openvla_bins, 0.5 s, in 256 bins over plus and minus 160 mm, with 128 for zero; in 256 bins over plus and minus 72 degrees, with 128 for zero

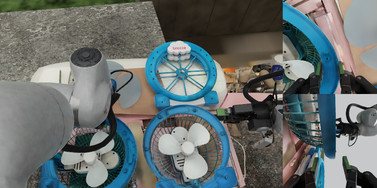R 255 71 826, -100 3 0, -2 -40 -92, 49. L -121 87 840, 0 50 86, 33 -82 47, 31. Camera 892, 0 -51 -86

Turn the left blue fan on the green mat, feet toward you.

128 128 128 128 128 128 148 123 127 129 128 126 124 0
